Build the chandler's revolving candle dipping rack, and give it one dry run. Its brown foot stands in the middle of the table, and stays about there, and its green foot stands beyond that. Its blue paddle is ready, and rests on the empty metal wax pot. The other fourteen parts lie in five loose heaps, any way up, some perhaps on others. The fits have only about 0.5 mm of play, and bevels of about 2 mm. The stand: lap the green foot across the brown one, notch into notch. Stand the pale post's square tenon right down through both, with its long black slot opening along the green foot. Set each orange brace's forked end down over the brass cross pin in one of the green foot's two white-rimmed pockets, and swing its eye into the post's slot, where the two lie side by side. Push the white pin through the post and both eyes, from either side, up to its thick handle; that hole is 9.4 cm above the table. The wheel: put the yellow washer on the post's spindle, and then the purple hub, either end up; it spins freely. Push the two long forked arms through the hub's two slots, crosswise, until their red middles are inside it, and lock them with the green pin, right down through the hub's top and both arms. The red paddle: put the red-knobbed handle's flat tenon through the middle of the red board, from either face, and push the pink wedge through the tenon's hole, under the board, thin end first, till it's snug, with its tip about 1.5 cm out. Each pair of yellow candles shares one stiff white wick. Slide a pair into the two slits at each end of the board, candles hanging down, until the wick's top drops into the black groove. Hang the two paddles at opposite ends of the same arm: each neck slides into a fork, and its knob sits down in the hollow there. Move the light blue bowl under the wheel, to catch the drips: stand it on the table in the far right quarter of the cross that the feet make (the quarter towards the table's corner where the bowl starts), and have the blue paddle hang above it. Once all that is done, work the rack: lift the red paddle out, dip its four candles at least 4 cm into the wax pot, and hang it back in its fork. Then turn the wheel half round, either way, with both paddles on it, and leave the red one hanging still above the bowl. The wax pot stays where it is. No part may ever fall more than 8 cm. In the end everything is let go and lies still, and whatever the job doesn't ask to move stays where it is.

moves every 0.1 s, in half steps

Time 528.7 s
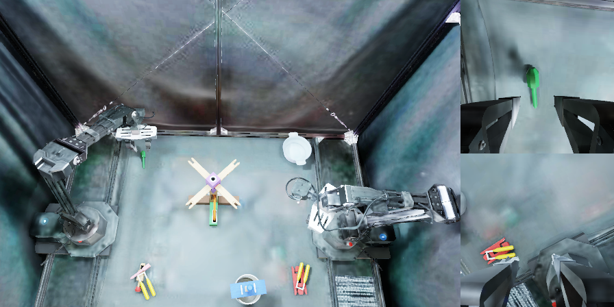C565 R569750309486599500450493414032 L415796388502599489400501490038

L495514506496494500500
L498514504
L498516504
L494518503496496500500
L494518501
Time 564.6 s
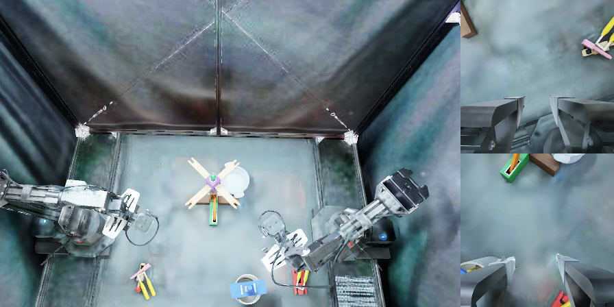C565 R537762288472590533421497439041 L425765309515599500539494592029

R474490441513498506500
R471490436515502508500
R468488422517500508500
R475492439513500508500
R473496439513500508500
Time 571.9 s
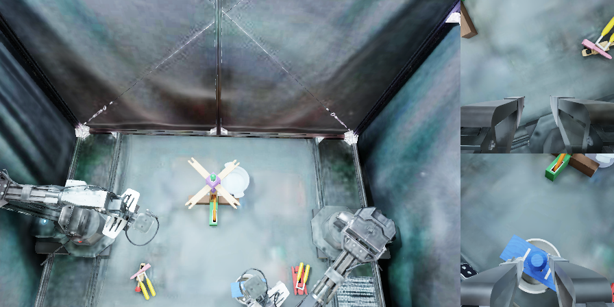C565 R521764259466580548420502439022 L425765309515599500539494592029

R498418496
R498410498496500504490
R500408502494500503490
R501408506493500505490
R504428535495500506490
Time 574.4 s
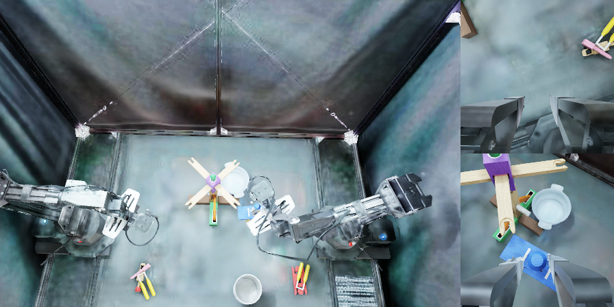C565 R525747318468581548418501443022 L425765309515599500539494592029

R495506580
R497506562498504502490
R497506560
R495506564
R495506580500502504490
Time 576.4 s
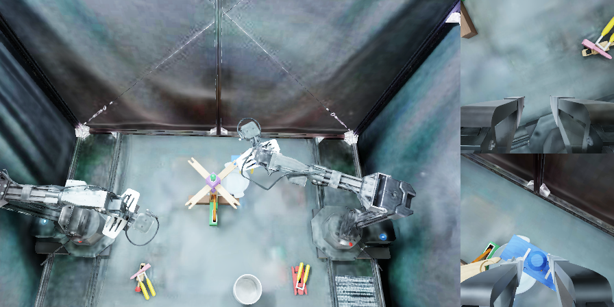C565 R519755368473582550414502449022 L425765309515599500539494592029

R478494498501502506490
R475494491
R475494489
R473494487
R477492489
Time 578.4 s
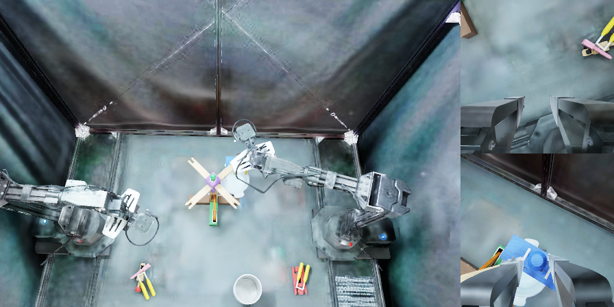C565 R515754366471581551413500450022 L425765309515599500539494592029

R487500487
R491500489
R495498493
hold
hold
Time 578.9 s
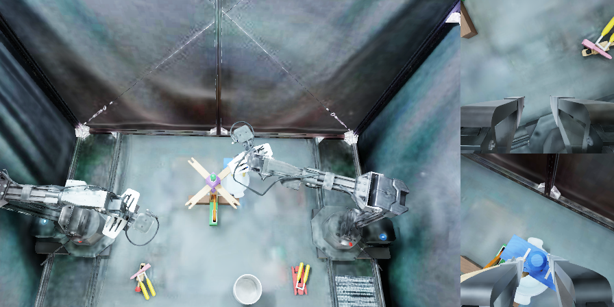C565 R513754364471581551413500450022 L425765309515599500539494592029

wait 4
R498500498
R495500493
R495498493
R493500491
R491500491
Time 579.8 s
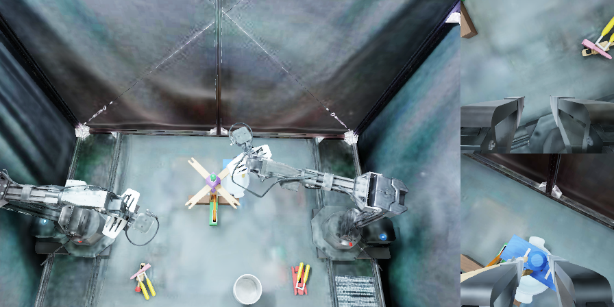C565 R512754363471581551413500450022 L425765309515599500539494592029

R489498489
R489500489
R491500489
R491500491
R491498491
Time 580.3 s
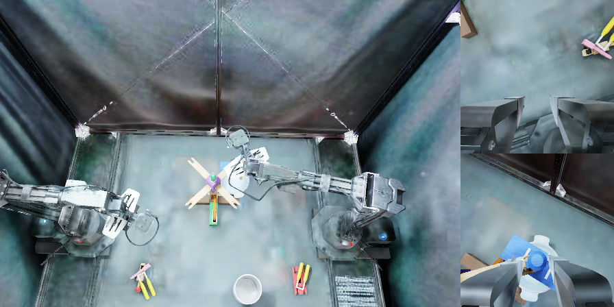C565 R510754360471581551413500450022 L425765309515599500539494592029

R491498491
R491500489
R495504493
R500512498498500498490
R506514503
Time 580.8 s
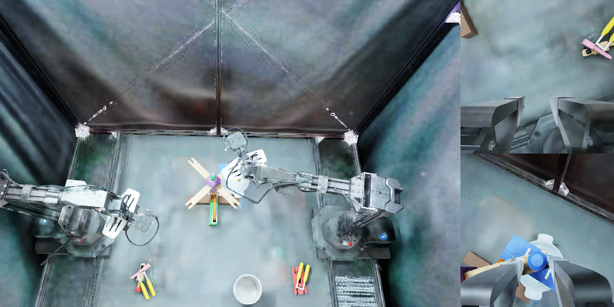C565 R508755359471581551413500450022 L425765309515599500539494592029

R506518503
R508520505
R511526505498502496490
R509516505
R504506502500500498490
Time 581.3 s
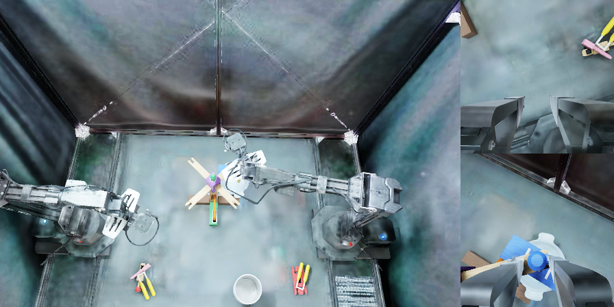C565 R508757359471582550413500450022 L425765309515599500539494592029

R502500500
hold
R502498502
hold
hold
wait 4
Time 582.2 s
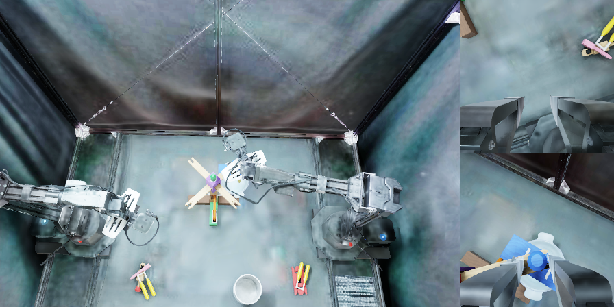C565 R508757359472582550413501450022 L425765309515599500539494592029

R502500502500500502526
R502502500500500500526
R502500500500500500521
hold
hold
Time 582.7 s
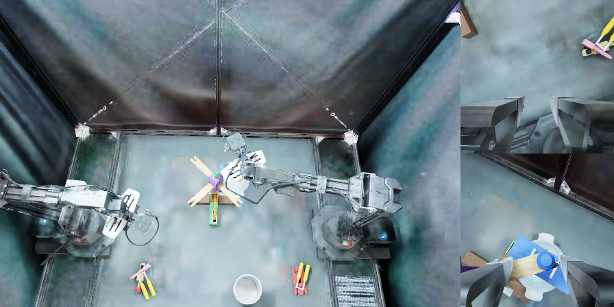C565 R508757359471582550413500450046 L425765309515599500539494592029

hold
hold
hold
hold
hold
hold
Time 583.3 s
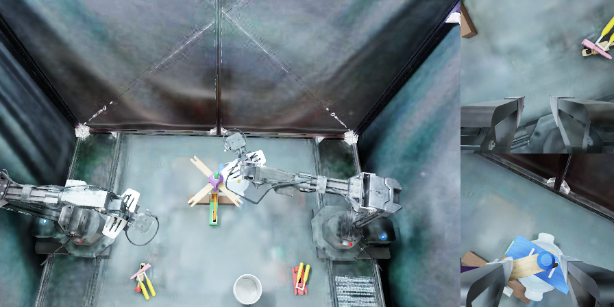C565 R508757359471582550413500450046 L425765309515599500539494592029

hold
hold
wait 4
R505488494
R508474487
R513458473498502502500
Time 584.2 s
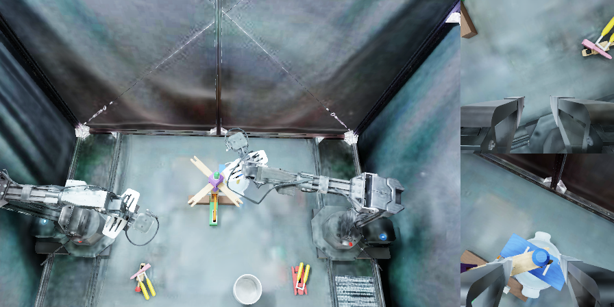C565 R510755358473582551413501451046 L425765309515599500539494592029

R512444461496504504500
R520442448490510503500
R531446441484518502500
R525460453486518502500
R530478447486516502506
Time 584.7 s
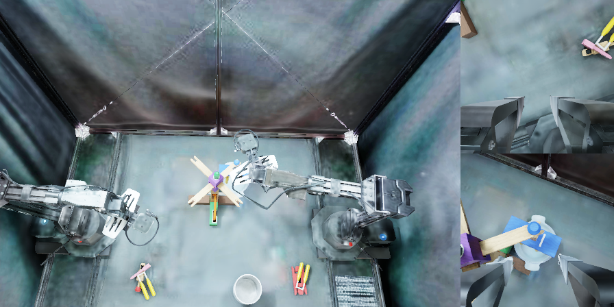C565 R517746349478586546408498461047 L425765309515599500539494592029

R537496440484518500506
R546502431482518500500
R532508449488512499500
R534518451490510497500
R538526446488512497500
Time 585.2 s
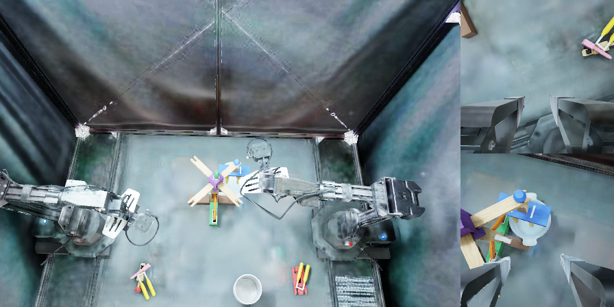C565 R526746338483590540404494473051 L425765309515599500539494592029

R548532435486514496500
R534526449490510497500
R534530449490508497506
R538536446490510497506
R547540437488512497500
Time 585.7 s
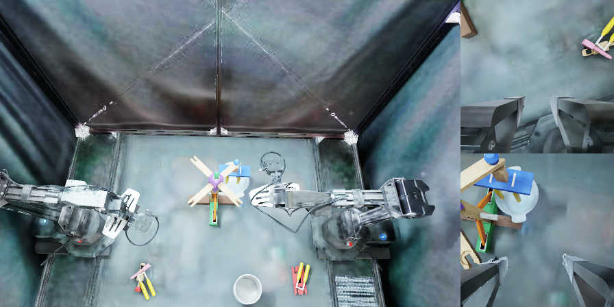C565 R535751326487593535402492483057 L425765309515599500539494592029

R536532452492508495500
R536536452491508495500
R542540448491510495500
R545544439491510495500
R534536451492506495500
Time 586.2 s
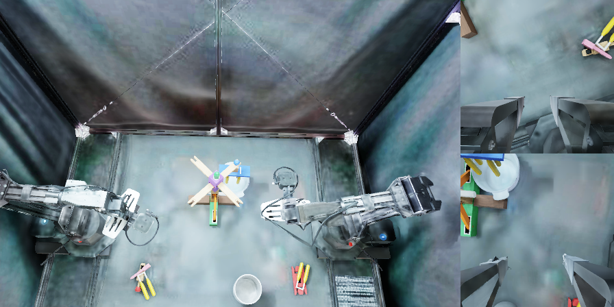C565 R544757315490595529401492491057 L425765309515599500539494592029

R536538452492508495500
R542542448491510495500
R547548439489510493500
R535538454493508493500
R535540456492508495500
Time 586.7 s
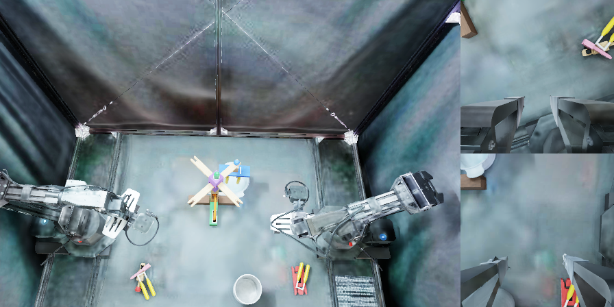C565 R552764306492597523400492501057 L425765309515599500539494592029

R540546450492510495500
R547552441491510493500
R537542454493506493500
R537544456493508493500
R542550452491512493500
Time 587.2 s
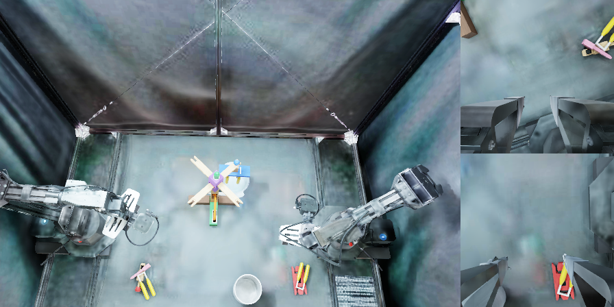C565 R560771297494598517401493509057 L425765309515599500539494592029

R546558445491512493500
R537546460493508493500
R534550462493508493500
R539560460491512493500
R544568453491514493500
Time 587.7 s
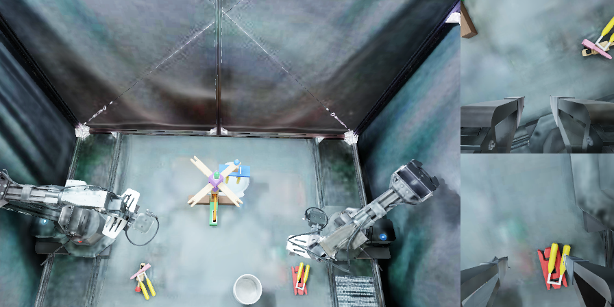C565 R568782286496600508402494520057 L425765309515599500539494592029

R536554464495510493500
R531556471495508491500
R527560477495510491500
R525560479495510491500
R524554483497508492500
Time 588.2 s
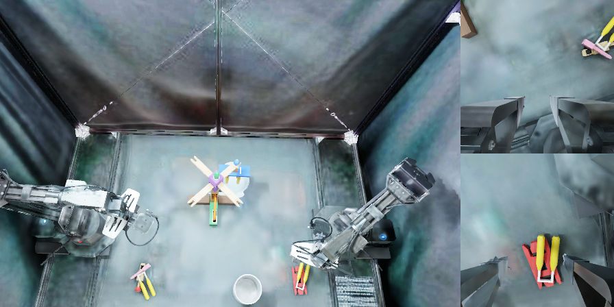C565 R572791281497600502404496528057 L425765309515599500539494592029

R522546486497506492500
R519534492501504492500
R514530498503504492500
R514532500503502492500
R514532500503502492500
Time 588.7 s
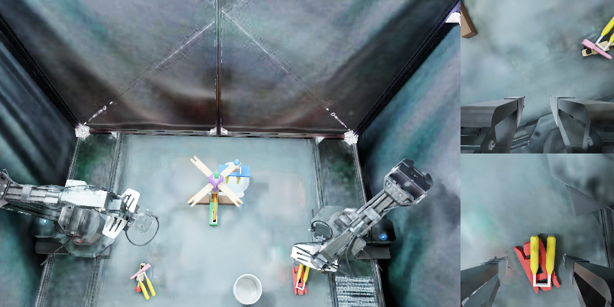C565 R574797279497600499405498531057 L425765309515599500539494592029

R514532502503502492500
R514530502503502494500
R514530502503504492500
R514526502505502492500
R514520504505502492500
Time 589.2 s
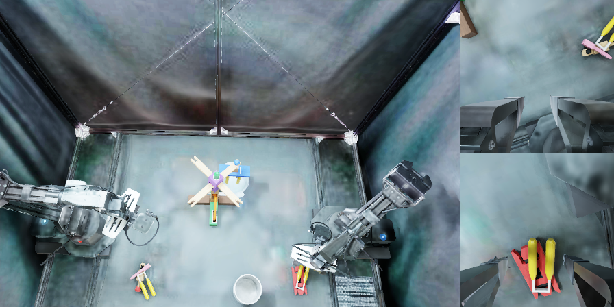C565 R574800278497600497405498532057 L425765309515599500539494592029

R514516504505500492500
R514514504505500492500
R513516506505500492500
R514514504505500492500
R510510503505500494500
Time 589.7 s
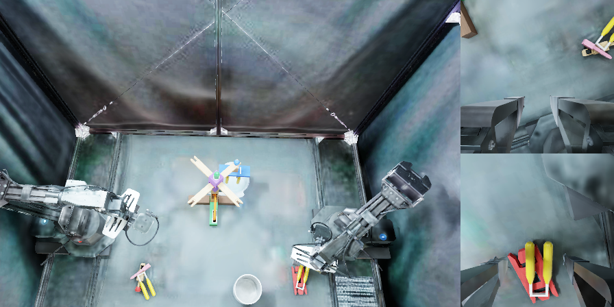C565 R575801278499600499405499532057 L425765309515599500539494592029

R506506503
R504504500
hold
hold
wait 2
R498504500
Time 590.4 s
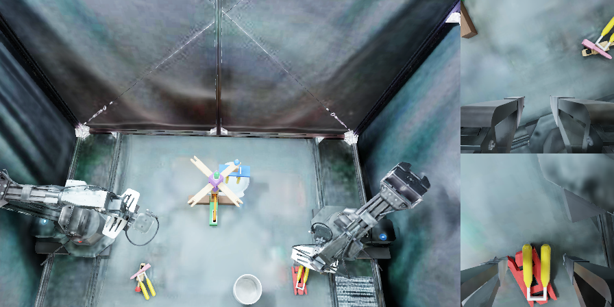C565 R576802279500600500405500532057 L425765309515599500539494592029

R498512500
R500510500
R500510500
R500514502
R500512500
